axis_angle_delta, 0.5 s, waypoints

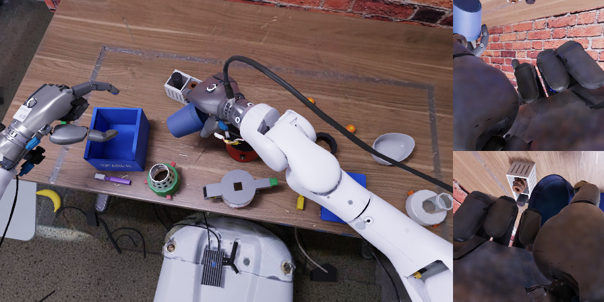R 508 115 163, 11 15 -98, -86 -48 -17, 68, tips -58 -126 233, -61 -208 234, -20 -138 138, 3 -141 131, 16 -149 122. L 449 290 232, 34 -62 -70, 94 16 31, 73, tips -79 131 214, -81 216 214, -36 150 119, -14 155 117, 2 161 108. Camera 187 0 810, 36 6 -93, 17 -99 0

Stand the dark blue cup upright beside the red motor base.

right position: 0.3 -0.6 -1.6; rotation: -0.88 -0.47 0.12 21.1; gripper: 2.5; thumb: 0.0 0.0 0.0; index: 0.0 0.0 0.0
left position: -0.2 4.6 -1.1; rotation: 0.91 -0.35 -0.25 22.2; gripper: 6.3; thumb: 0.2 0.5 0.0; index: 0.3 -0.6 0.1
